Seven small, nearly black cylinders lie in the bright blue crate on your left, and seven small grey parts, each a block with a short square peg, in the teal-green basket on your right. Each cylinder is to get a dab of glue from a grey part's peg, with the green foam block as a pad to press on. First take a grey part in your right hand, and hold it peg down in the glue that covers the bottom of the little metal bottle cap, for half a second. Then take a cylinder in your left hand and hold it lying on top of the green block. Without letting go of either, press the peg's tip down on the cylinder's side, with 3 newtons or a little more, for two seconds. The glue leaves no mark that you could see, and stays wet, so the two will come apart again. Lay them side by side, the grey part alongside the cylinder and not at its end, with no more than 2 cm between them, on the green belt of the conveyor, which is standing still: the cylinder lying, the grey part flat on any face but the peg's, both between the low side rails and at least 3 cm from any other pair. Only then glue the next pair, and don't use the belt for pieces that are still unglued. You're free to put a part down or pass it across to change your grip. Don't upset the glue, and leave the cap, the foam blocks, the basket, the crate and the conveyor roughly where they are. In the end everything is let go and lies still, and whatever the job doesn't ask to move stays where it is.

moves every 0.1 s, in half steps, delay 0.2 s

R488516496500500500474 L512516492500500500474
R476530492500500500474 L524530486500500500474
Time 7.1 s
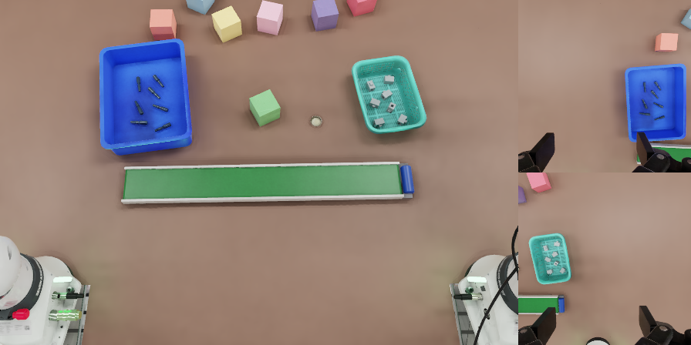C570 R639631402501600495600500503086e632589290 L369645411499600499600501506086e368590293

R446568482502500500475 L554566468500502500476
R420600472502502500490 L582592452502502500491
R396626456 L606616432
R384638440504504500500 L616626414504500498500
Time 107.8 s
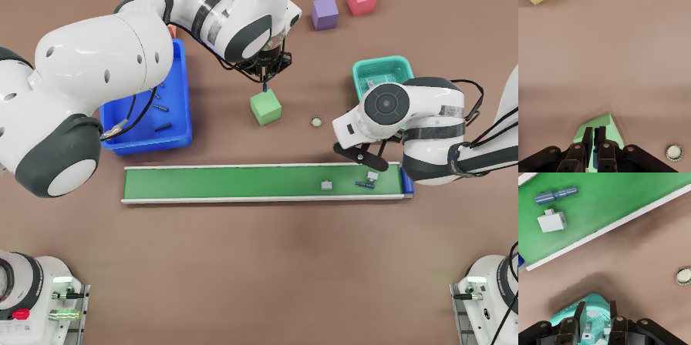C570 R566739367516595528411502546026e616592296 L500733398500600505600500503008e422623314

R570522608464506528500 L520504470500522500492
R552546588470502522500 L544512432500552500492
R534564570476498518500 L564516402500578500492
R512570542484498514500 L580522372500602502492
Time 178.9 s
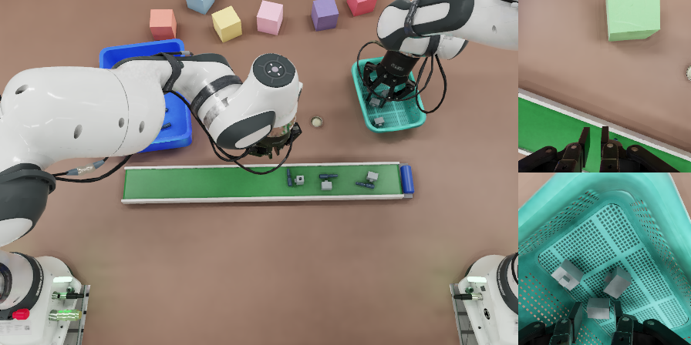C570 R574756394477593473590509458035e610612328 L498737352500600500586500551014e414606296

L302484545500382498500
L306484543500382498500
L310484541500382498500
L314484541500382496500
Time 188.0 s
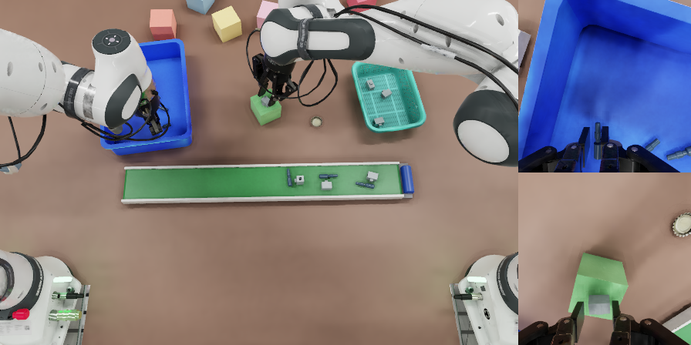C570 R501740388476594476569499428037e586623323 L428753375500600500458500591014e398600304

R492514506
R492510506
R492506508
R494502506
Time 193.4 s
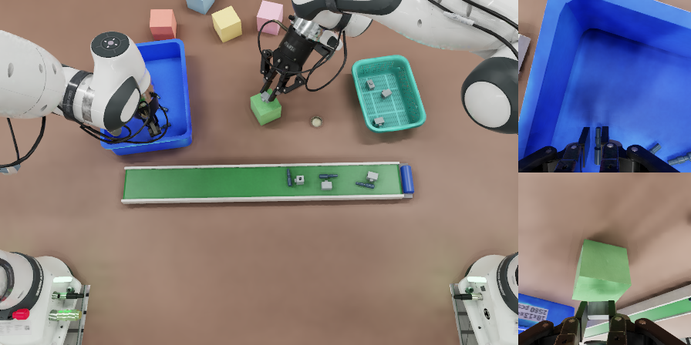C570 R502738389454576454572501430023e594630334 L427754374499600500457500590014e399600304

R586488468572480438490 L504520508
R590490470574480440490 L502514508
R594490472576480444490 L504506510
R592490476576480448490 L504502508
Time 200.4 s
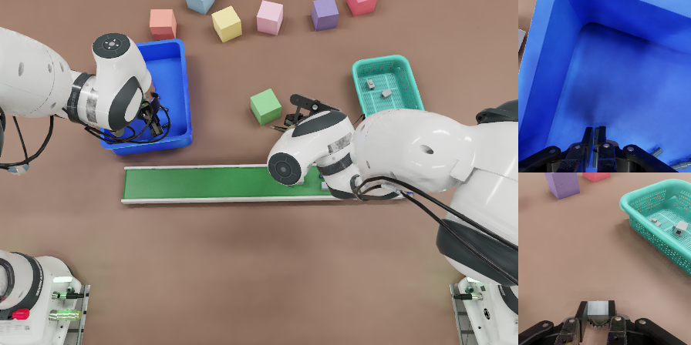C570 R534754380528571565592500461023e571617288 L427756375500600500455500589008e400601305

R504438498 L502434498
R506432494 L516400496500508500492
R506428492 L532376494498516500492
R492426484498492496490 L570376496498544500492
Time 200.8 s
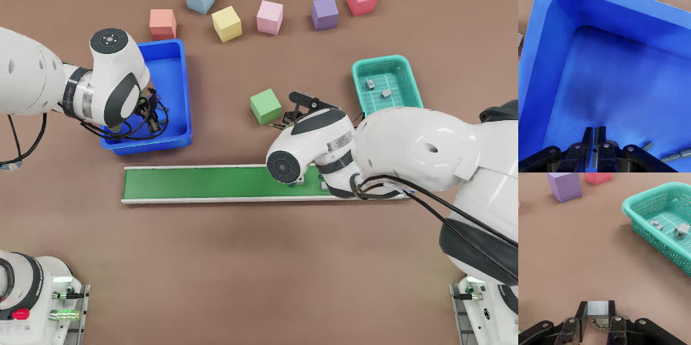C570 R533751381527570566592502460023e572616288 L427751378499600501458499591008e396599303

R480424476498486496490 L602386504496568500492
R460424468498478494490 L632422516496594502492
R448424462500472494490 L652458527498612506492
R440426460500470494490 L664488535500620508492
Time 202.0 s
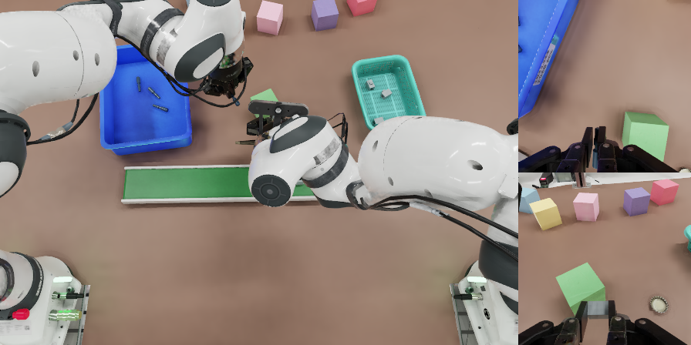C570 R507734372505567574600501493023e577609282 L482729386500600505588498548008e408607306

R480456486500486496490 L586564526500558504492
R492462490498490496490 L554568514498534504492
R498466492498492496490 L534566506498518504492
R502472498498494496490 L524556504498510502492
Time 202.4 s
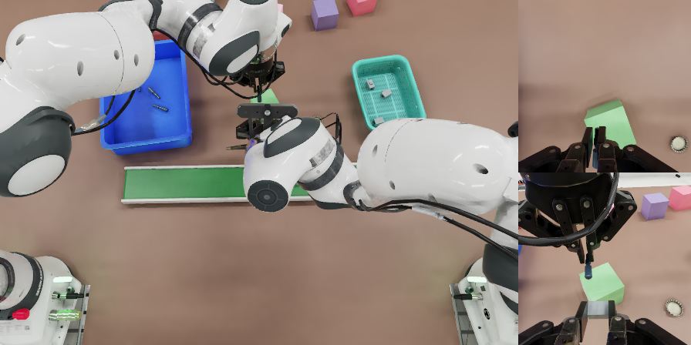C570 R501731370499567575600501500023e577609281 L496734391501600506599499510008e416616312

R504478502 L522548502498506500492
R504486510 L522540500
R504494516 L522536500
R504500518 L522534498
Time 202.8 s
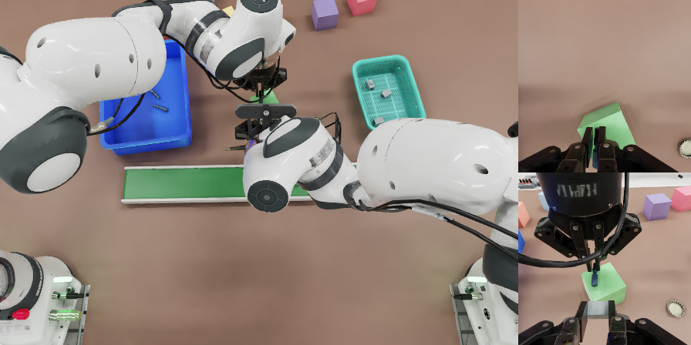C570 R500731370498567575600501501023e577609281 L497740392499600505600501506008e418620314

R502506518 L522534498
R500504514 L522532496
R496500512 L522530496
R494494508 L522528496
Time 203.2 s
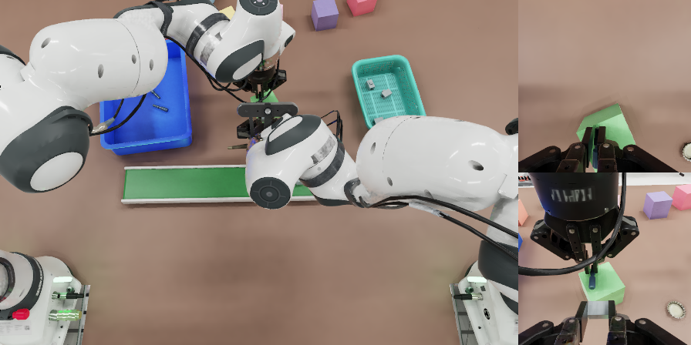C570 R501734371499567574600500502023e576610282 L497742392499600505600500506008e419621315

R494488508 L522526496
R494484508 L522524498
R496482508 L520520498
R496482506 L516514502
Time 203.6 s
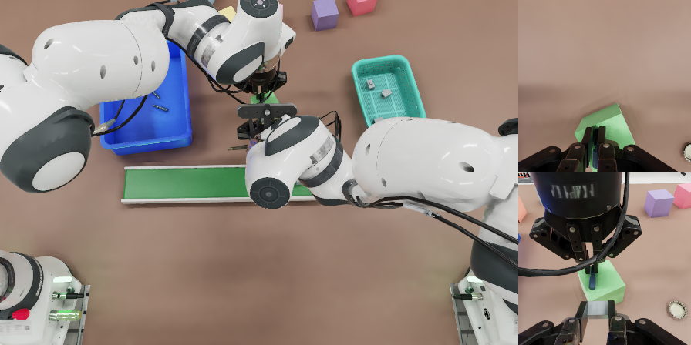C570 R501735371499567574600500502023e575611282 L498743391500600505600500505008e419622315

R498484506 L510512500
R500488502 L508512498
R502490500 L506512498
R504492496 L506512498
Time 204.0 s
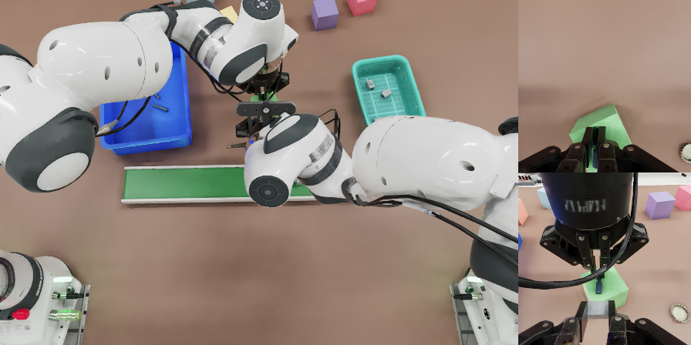C570 R500734373498567574600500502023e575611283 L499744392500600505600500504008e420623316

R504494494 L506512498
R504494494 L506512498
R504496494 L506512498
R506496496 L506512498
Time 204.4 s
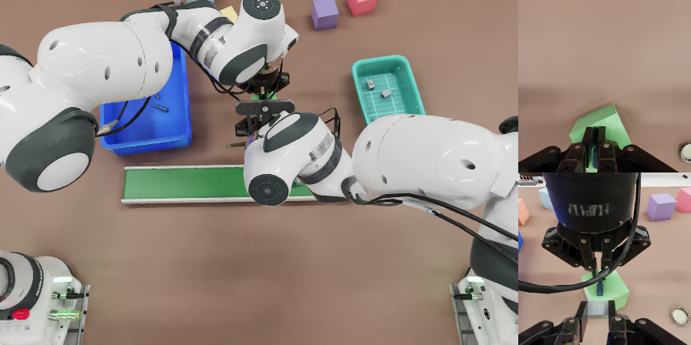C570 R500733373498567574600500503023e575611283 L499744392500600505600500504008e420623316

R508498496 L504512498
R510500498 L504512498
R508502498 L504512498
R506502498 L504512498
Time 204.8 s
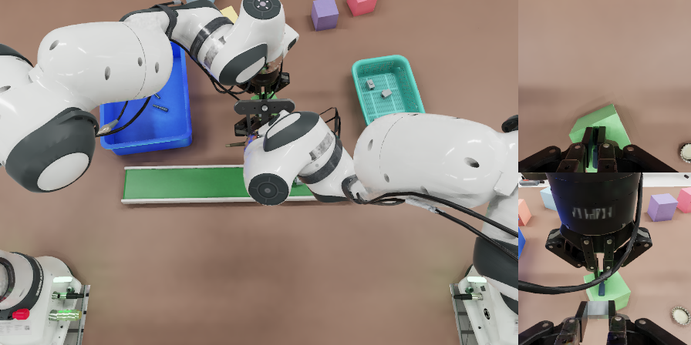C570 R500733373498567574600500503023e576610283 L499744392500600505600500504008e420623316

L504512498
L504512498
L504512498
L504512498
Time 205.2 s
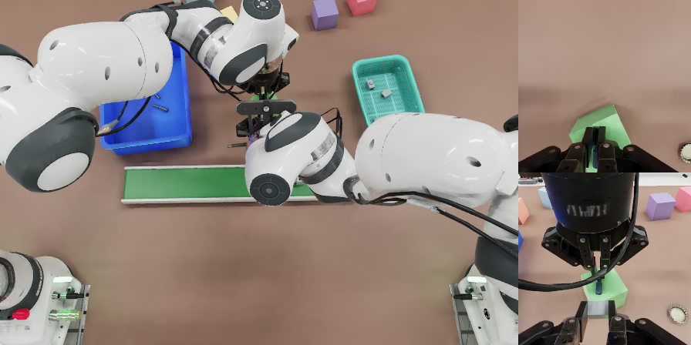C570 R501733372498567574600499503023e576610283 L499744392500600505600500504008e420623316

R500502506 L504512498
R498504510 L504512498
R498508522 L504512498
R496512534 L504512498
R492518544 L504512498
R484522552 L504512498
R478526552 L504512498
R474532550 L504512498
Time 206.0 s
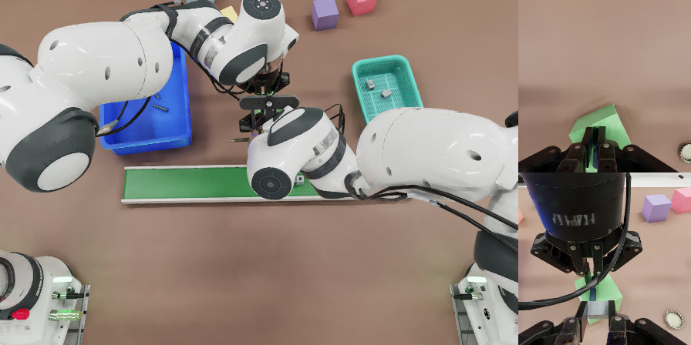C570 R503733376500567574600499502023e576610284 L499744392500600505600500504008e420623316

R472536542 L504512498
R470536534 L504512498
R472534526 L504512498
R472530520 L504512498
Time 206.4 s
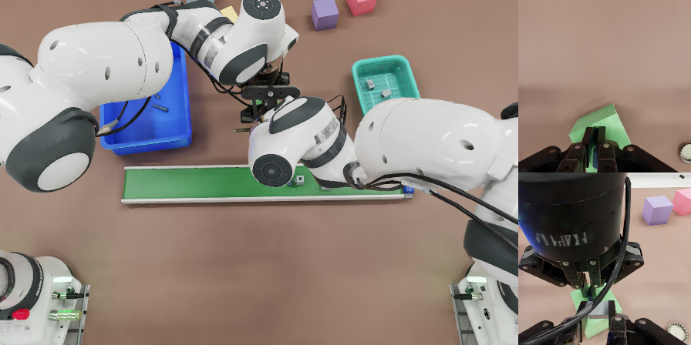C570 R503734382500568574600499501023e575612287 L499744392500600505600500504008e420623316

R474526516 L504512498
R474524514 L504512498
R476522512 L504512498
R476522512 L504512498
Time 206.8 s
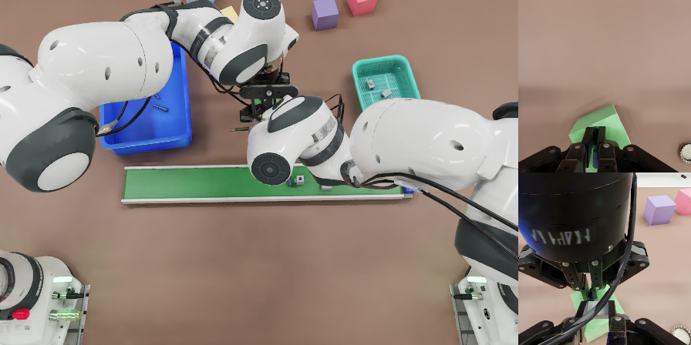C570 R503736383500567574600499502023e573614288 L499744392500600505600500504008e420623316

R480520512 L504512498
R486516510 L504512498
R492510506 L504512498
L504512498
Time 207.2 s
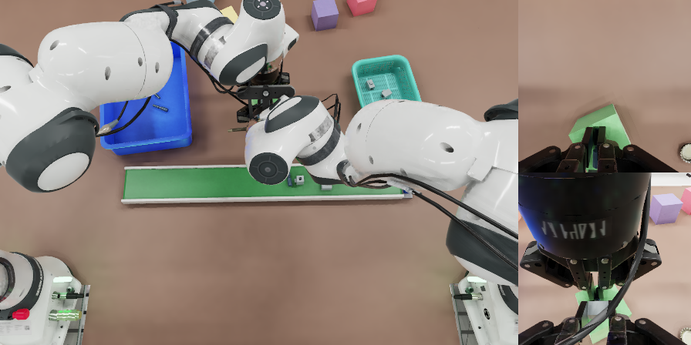C570 R500738383498567574600499503023e572615288 L499744392500600505600500504008e420623316

R502496500 L504512498
R504494498 L504510496
R506494498 L504512496
R506494496 L504512496
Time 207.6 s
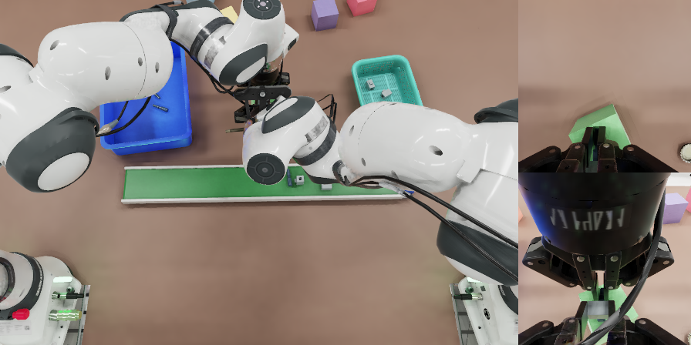C570 R499739384498567574600499504023e570617288 L499744392500600505600500504008e420623316

R506494496 L504512498
R504496494 L504512498
R504496494 L504512498
R504496494 L504512496
R504496494 L504512496
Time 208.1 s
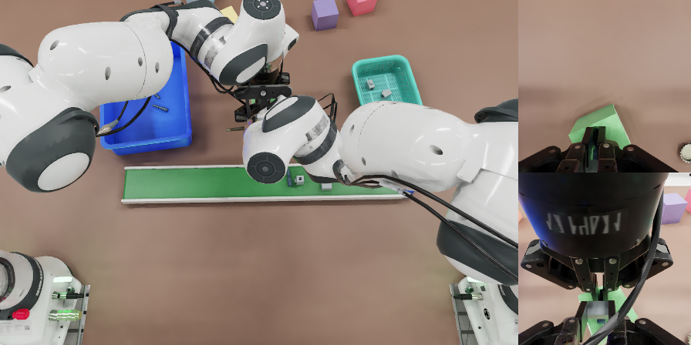C570 R499739385498567574600499503023e571617288 L499744392500600505600500504008e420623316

R504496494 L504512496
R504496494 L504512498
R506496494 L504512498
R506498496 L504510498
R506498498 L504510496
L504512496
L504512496
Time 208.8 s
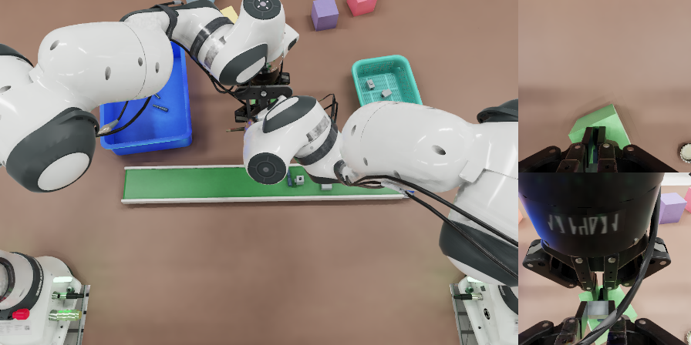C570 R499738384498567574600500503023e571617288 L499744392500600505600500504007e420623316

L504512496
R498502500 L504510496
R498504502 L504510496
R498506502 L504510496
R498508502 L504510496
R498512504 L504512496
R498514504 L504510498
R496514504 L502510498
R496516504 L502510496
R494514504 L502510496
R494514504 L502510496
R494514504 L502510496
R494514504 L502510496
R494514504 L502510496
R494512504 L502510496
R492510504 L502510498
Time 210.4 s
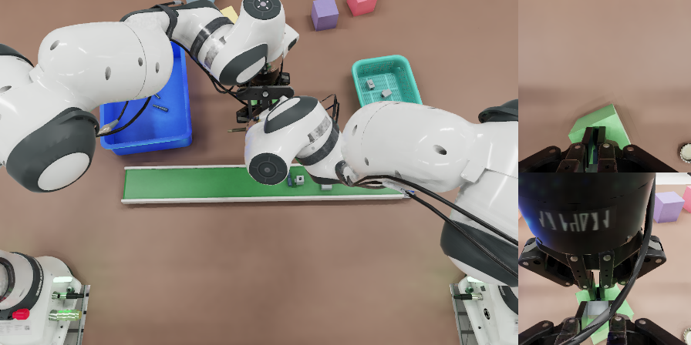C570 R500739384498568574600499503023e571616288 L499744392500600505600500504007e420623316

R492508504 L504510496
R492508504 L504510496
R494508504 L504510498
R496508502 L504510498
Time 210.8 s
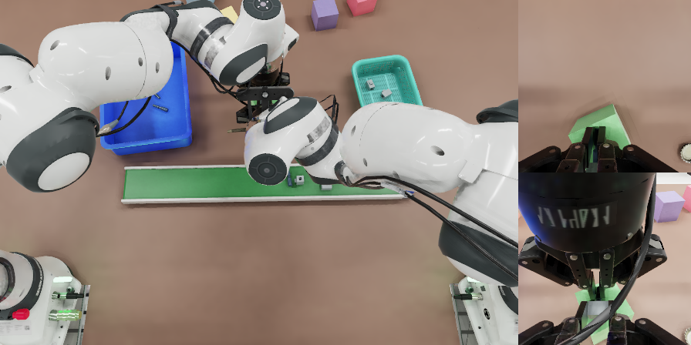C570 R500739384498567574600499503023e571617288 L499744392500600505600500504007e420623316

R500508502 L504510498
R500508500 L504510498
R500508500 L504510498
R500508500 L504510498
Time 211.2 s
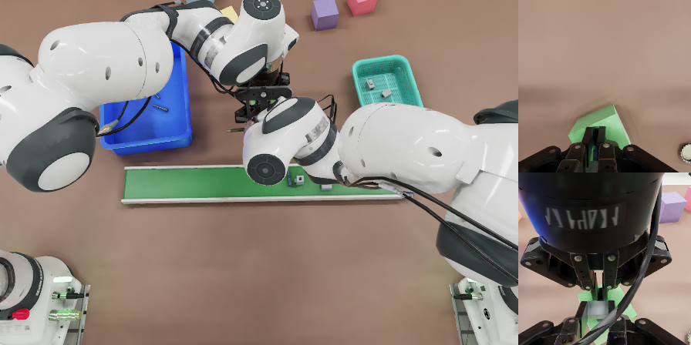C570 R499739384498567574600499503023e570617288 L499744392500600505600500504007e420623316

R500508500 L504510498
R502508500 L504510498
R502508500 L504510498
R502508500 L504510498
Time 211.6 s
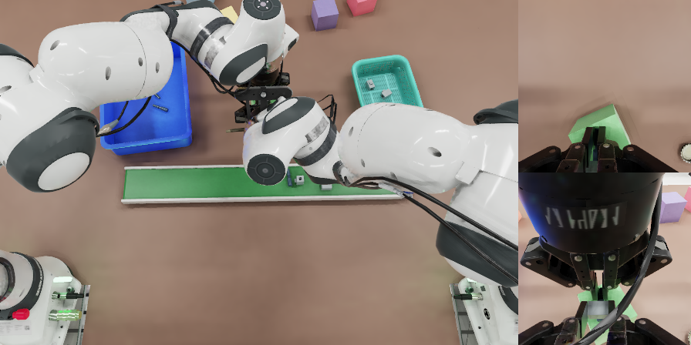C570 R499739384498567574600499503023e570617288 L499744392500600505600500504007e420623316

R502508500 L504510498
R502508500 L504510498
R502508500 L504510498
R502508500 L504510498
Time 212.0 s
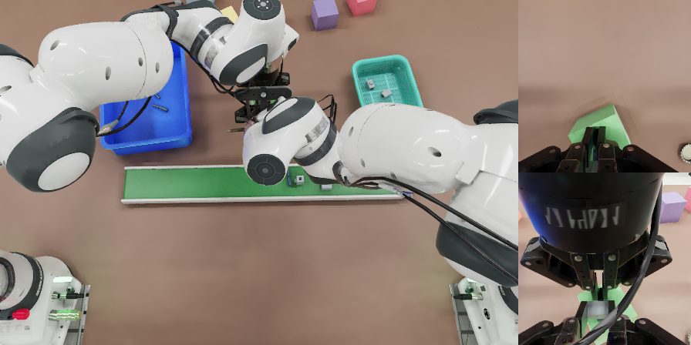C570 R499739384498567574600499503023e570617288 L499744392500600505600500504007e420623316

R502508500 L504510498
R502508500 L504510498
R502508500 L504510498
R502508500 L504510498
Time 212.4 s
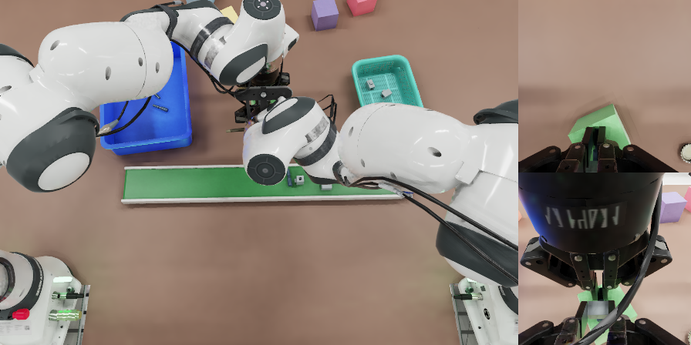C570 R499739384498567574600499503023e570617288 L499744392500600505600500504007e420623316

R502508500 L504510498
R502508500 L504510496
R502508500 L504510496
R502508500 L504510496
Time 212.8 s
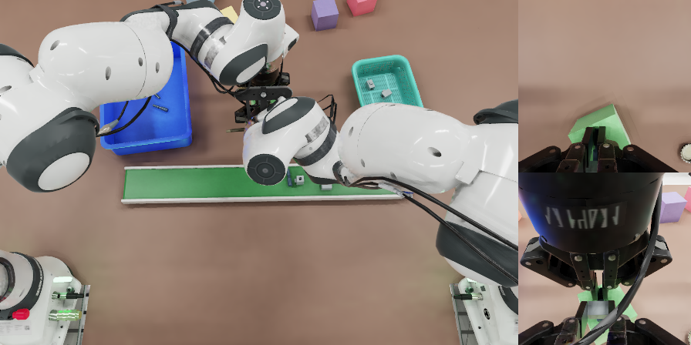C570 R499739384498567574600500503023e570617288 L499744392500600505600500504007e420623316

R502508500 L504510496
R502508500 L504510496
R502508500 L504510496
R502508500 L504510496
R502508500 L504510498
R502508500 L504510496
R500508500 L504510496
R500508500 L504510496
R500508500 L504510496
R502496500 L504510496
R502484500 L504508496
R502466496 L502496498
R502448494 L502482498
R504438478 L500464498
R508430464 L498446498
R514426442496502498490 L486434500
R522430424492504496490 L474426500
R528444416478512496490 L442420506
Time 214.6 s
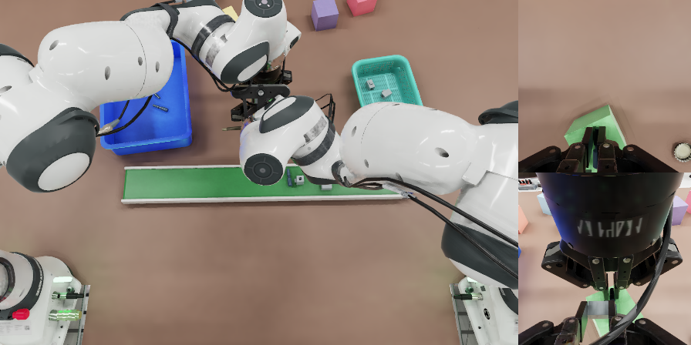C570 R496734382497566575600502502023e572615287 L501741393501600506600499504007e420623316

R532456416468520496490 L414418512
R532472424452530498490 L392424516
R532484432442536502490 L378432516
R526492438432542508490 L392444502
